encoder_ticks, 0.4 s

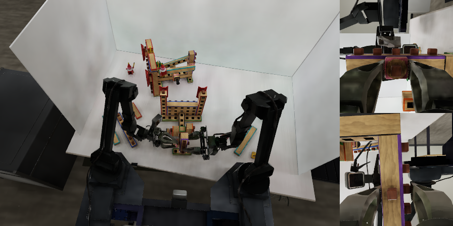R joints 19 24 68 108 76 -2, 144 -20 129, -7 96 -26, -100 -6 5, 43. L joints -17 38 57 -93 89 94, 144 22 128, -24 -97 -3, -1 3 -100, 31. Camera -197 31 996, 50 3 -87, 7 -100 1
2269,2322,2820,3275,2910,2029,43,1855,2478,2701,988,3063,3116,31

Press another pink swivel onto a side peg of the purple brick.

2277,2329,2827,3278,2909,2025,0,1832,2495,2706,956,3082,3137,0
